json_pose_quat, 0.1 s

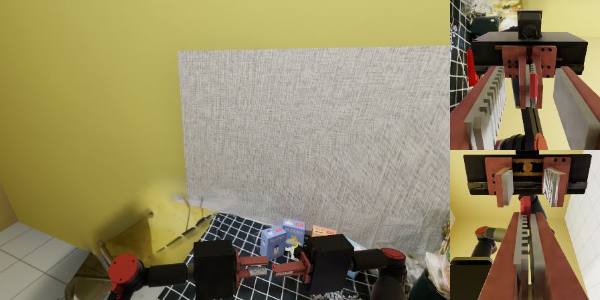R 449 -124 214, -13 99 0, 0 0 -100, 1. L 462 -85 212, 11 -99 0, 0 0 100, 27. Base. Camera 95 1 663, 92 0 -38, 0 -100 0
{"right": {"position": [0.449, -0.124, 0.214], "rotation": [0.705, -0.706, -0.045, 0.049], "gripper": 0.001}, "left": {"position": [0.462, -0.085, 0.212], "rotation": [0.706, 0.706, 0.040, 0.037], "gripper": 0.027}, "base": [0.000, 0.000, 0.000]}

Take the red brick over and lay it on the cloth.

{"right": {"position": [0.449, -0.125, 0.214], "rotation": [0.705, -0.707, -0.045, 0.048], "gripper": 0.000}, "left": {"position": [0.463, -0.088, 0.211], "rotation": [0.706, 0.706, 0.041, 0.036], "gripper": 0.026}}
